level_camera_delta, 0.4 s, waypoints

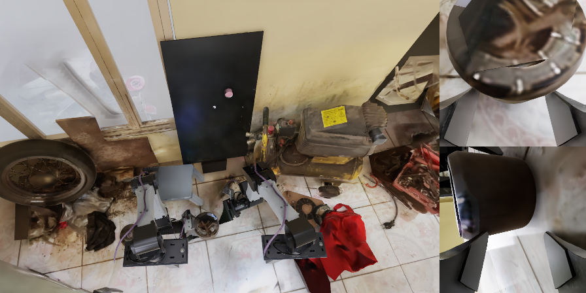R 30 1368 302, -87 43 -24, 32 87 38, 76. L -102 1374 264, 90 40 14, 15 1 -99, 87. Camera 1413, 1 89 46, 100 -1 0

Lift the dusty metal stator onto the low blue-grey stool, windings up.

R502491488486503501501 L501504498498502501500
